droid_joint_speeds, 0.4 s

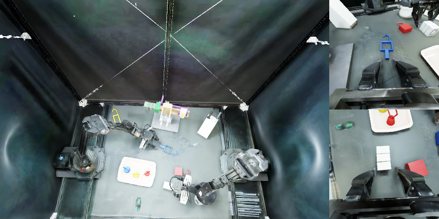R joints 32 13 38 106 -30 -66, -136 -73 22, 16 62 -77, 96 -28 -2, 54. L joints 37 28 36 76 -52 -29, 122 31 11, -34 -82 -47, -92 38 1, 34. Camera -205 21 1227, 44 -2 -90, 1 -100 3

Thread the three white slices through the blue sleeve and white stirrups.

[0.01, 0.01, -0.01, 0.02, -0.03, 0.00, 0.13, 0.00, 0.00, 0.01, 0.00, 0.00, 0.01, 0.45]
